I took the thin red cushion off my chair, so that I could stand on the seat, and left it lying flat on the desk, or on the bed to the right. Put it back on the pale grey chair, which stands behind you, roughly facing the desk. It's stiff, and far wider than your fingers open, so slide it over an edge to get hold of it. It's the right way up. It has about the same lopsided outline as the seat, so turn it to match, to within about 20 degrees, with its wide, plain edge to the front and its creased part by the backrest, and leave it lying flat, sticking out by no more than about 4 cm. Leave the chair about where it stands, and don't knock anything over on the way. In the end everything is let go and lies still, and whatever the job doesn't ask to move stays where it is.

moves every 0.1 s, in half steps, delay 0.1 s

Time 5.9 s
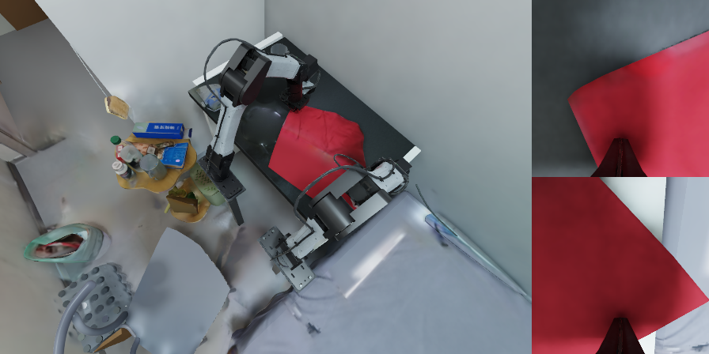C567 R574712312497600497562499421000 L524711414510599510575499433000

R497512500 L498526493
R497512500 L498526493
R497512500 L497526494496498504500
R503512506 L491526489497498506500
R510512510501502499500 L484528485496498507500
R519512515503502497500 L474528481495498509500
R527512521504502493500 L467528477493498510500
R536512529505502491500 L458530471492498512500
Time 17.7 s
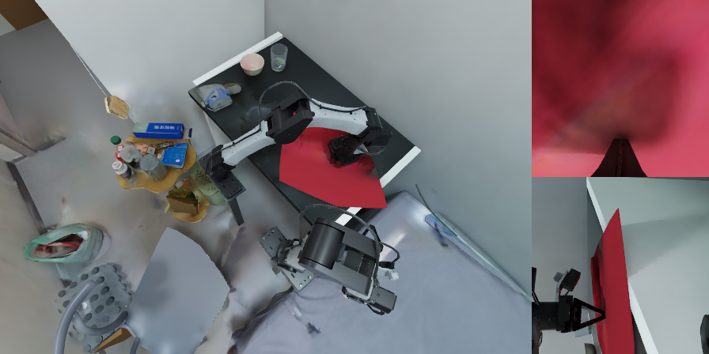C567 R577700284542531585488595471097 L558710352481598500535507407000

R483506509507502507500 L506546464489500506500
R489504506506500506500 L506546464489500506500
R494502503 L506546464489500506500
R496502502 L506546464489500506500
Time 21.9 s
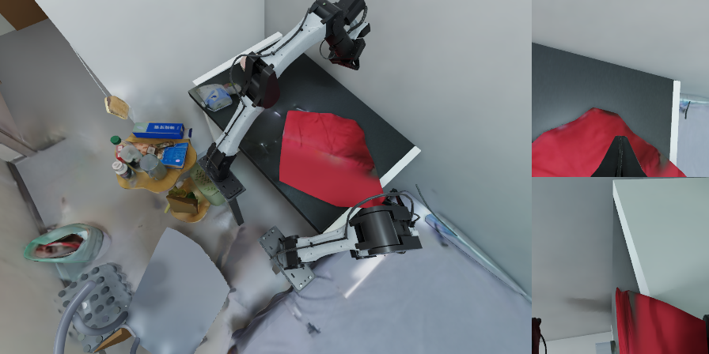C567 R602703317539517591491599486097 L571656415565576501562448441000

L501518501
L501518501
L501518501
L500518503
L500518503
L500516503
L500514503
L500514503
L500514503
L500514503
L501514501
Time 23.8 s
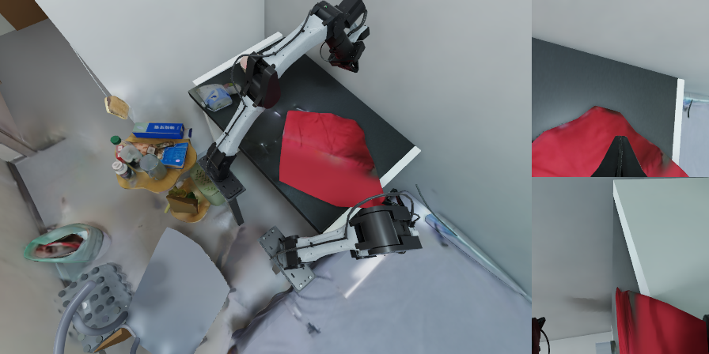C567 R602703317539517591491599486097 L572658415564577500563448442000

R500496500501500499460 L483464553505492486500
R500494500500500500460 L479450568507488479500
R500496500500500500460 L480452564505490480500
R500494500499500499460 L475452561502490480500
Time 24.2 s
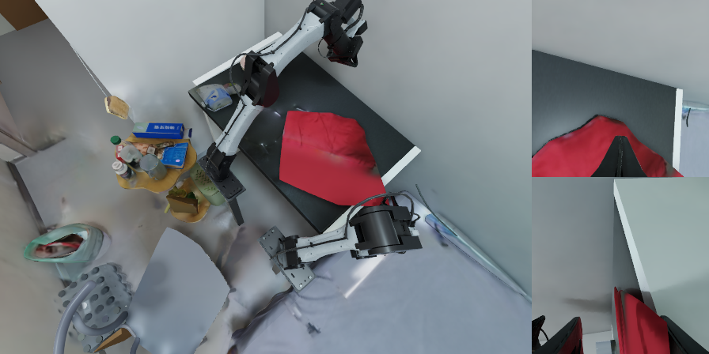C567 R602703317538517591491599486037 L570656421567574504562446443000

R500490500500500497473 L475448561504490479500
R501488499501500496489 L471448571504490476500
R501486499 L476456557502492480500
R501486499 L473462560502492480500
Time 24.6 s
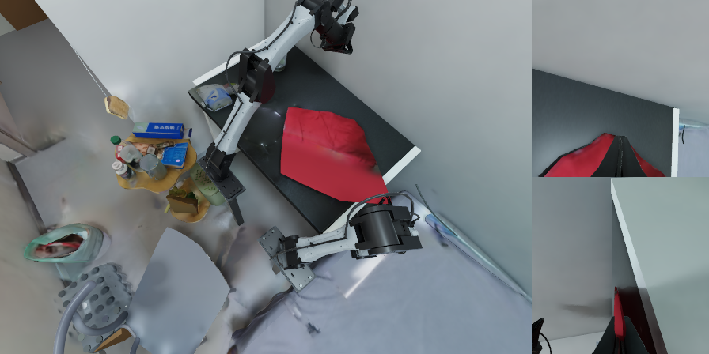C567 R601703317538517591490598486002 L566651431573568510561442446000

R501486499 L472468564502492480500
R501484499 L465472574499490480500
R501484499 L469480559498492484500
R501482499 L466484559500492486500
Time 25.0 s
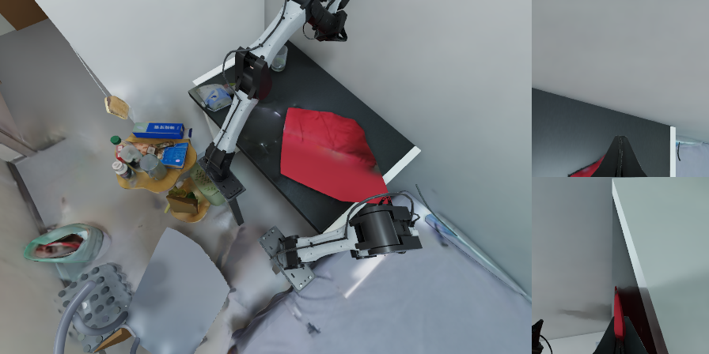C567 R601703317538517591490599486002 L561648442577562515559438449000

R501482499 L466482559501492484500
R500480500 L459486572501492482500
R500482500 L465490558500494486500
R501482499 L462496558498494487500
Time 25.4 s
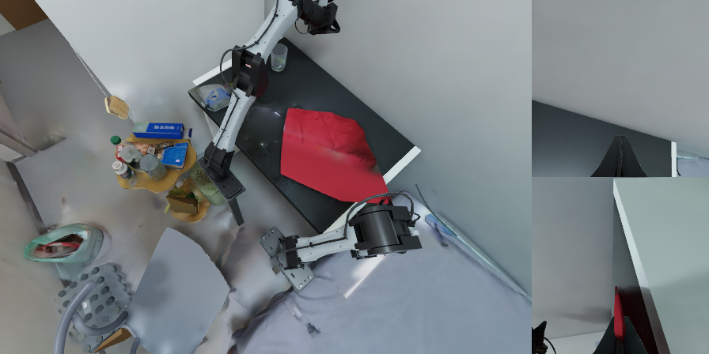C567 R602702317538517591491599486002 L557647450580557519558435450000

R500482500 L462492558500494486500
R500480500 L454492566501492484500
R500480500 L460490553502494486500
R508484494 L456496552501494487500
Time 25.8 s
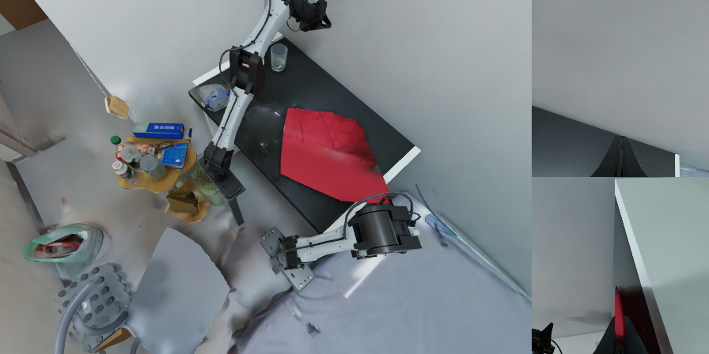C567 R602702317538517591491599486002 L549650462581553524558432455000

R515486490500498500499 L456502549498496487500
R522484485 L448520558495494487500
R518482487503496494499 L457522551496494490500
R525482480503496491499 L453526546494494492500
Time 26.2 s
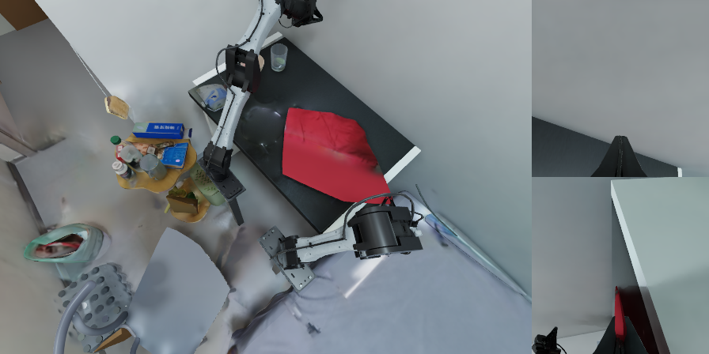C567 R603702317537518591488598485002 L544650469583548527555430455000

R531488477504494496499 L452530545493496490500
R536494474504492498499 L446540554493496490500
R522502480501492501499 L453540544490496493500
R519514480502492504499 L450536544493494493500
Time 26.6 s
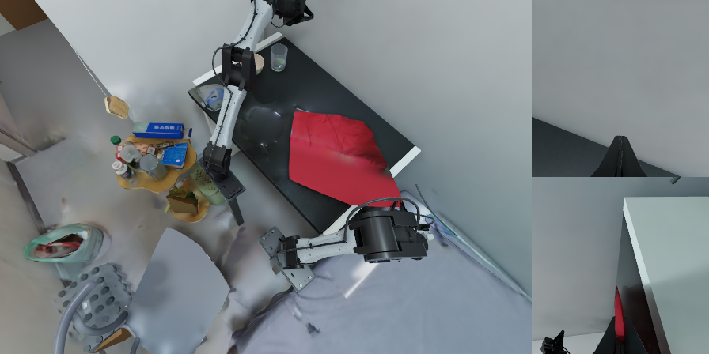C567 R610699313537515592494599486002 L535655478584546531555427459000

R522516477503490503499 L449518542498496490500
R533516471506490503499 L442508547501496487500
R522514477506492503499 L451512537498496490500
R519516480506490503499 L449522540498496490500
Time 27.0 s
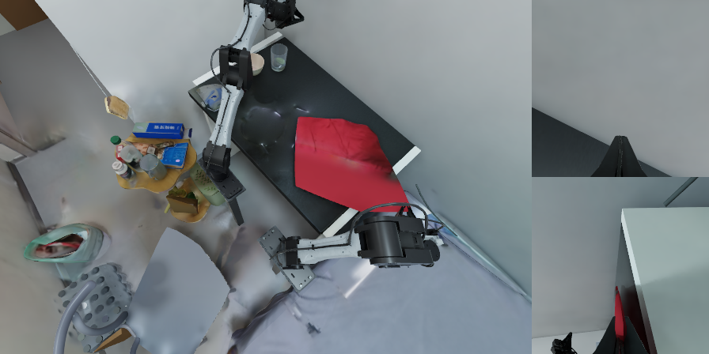C567 R616700309535515592495599486002 L528661485583544533554425463000

R521520478506488506499 L447518538501496490500
R529524472507488504499 L439516544503496489500
R519518477506492503499 L447512532500496492500
R521524475507490504499 L467508521498498493500
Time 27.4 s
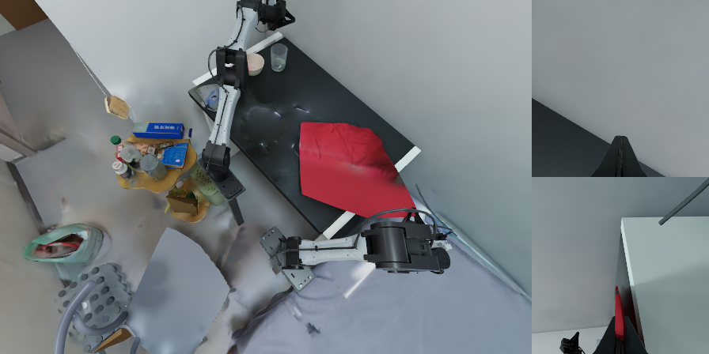C567 R622701305532513594497599488002 L520667491584542535553423466000

R525526474509488505499 L487492507501502493500
R528530471509490505499 L499476499504504493500
R521530473509490508499 L500474497504504496500
R514526480509490508499 L499480499
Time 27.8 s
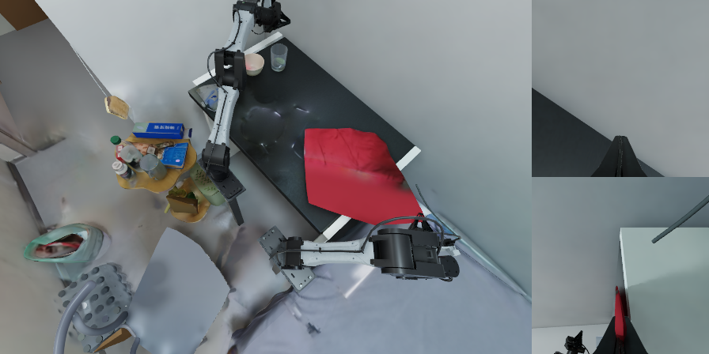C567 R628704302529510595499599490002 L517669493584541536553421468000

R509524484507492507499 L499486499
R505524486507494510499
R501520487506494508499 L496506502
R501520487506496508499 L496506502
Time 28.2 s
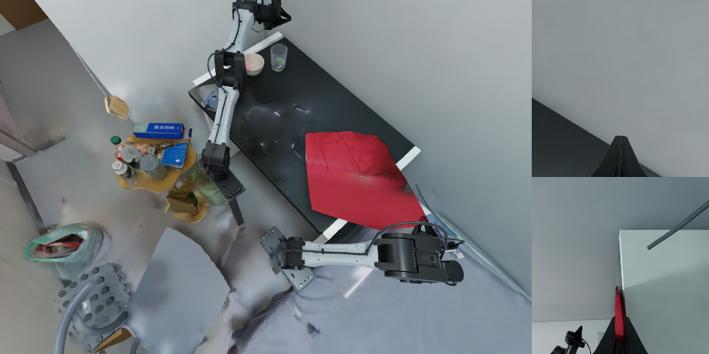C567 R631706300526507596500600492002 L517666493585540535551421465000

R504520487506496508499 L496502502
R505522486504496510499 L494496503
R508524486504496510499 L496494502
R504520487504498507499 L496496502
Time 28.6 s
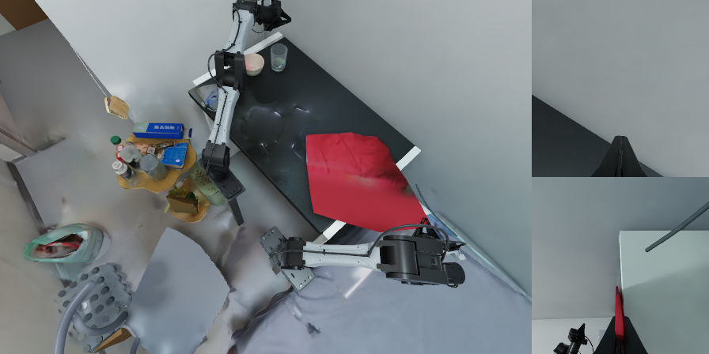C567 R632707299525506597500600494002 L517667493585540535551421466000

R498520490503498508499
R494518492503498511499
R496514493502498507499
R496512493
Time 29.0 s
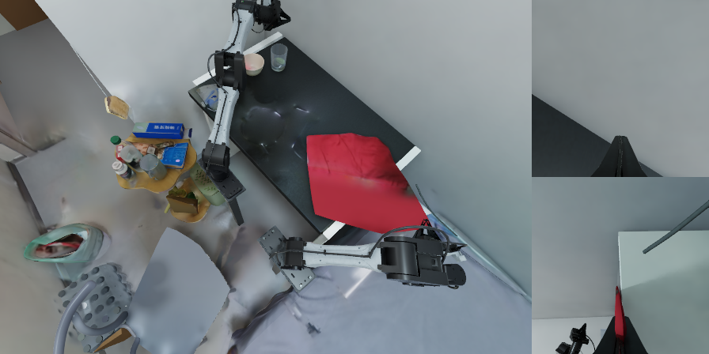C567 R633708298524506597499600494002 L517667493585540535551421466000

R496512493503498506499
R497512494503500506499
R494510497502500507499
R497508500502500507499
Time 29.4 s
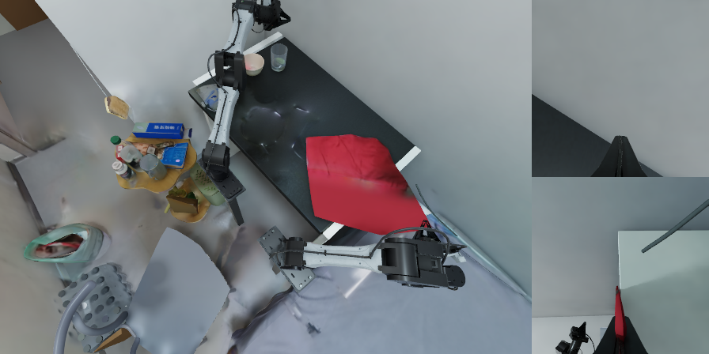C567 R633709297524505597499600495002 L517667493585540535551421466000

hold
hold
hold
hold
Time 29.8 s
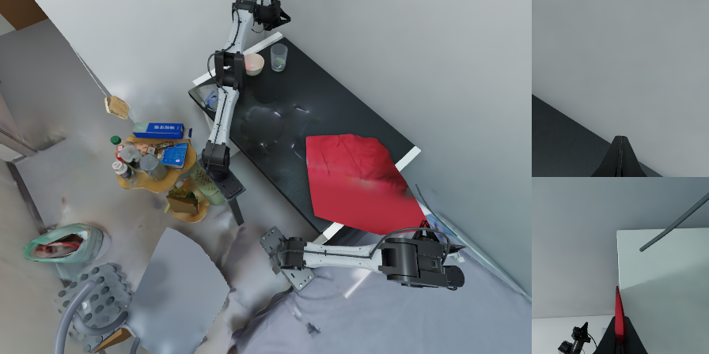C567 R633709297524505597497600495002 L517667493585540535551421466000

hold
hold
hold
hold
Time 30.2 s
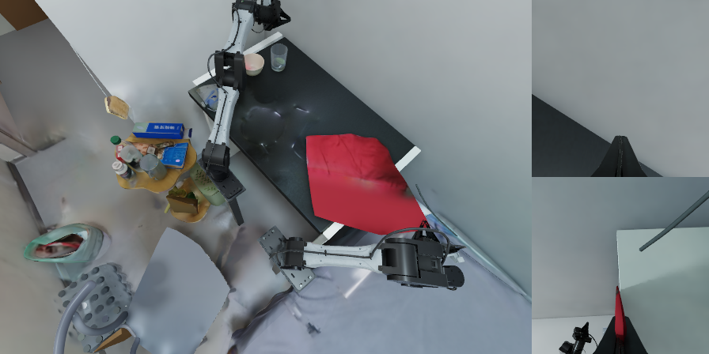C567 R633709297524505597497600496002 L517667493585540535551421466000

R500500500500500500540
R500500500500500500540
R500500500499500499540
R501500499498502496540
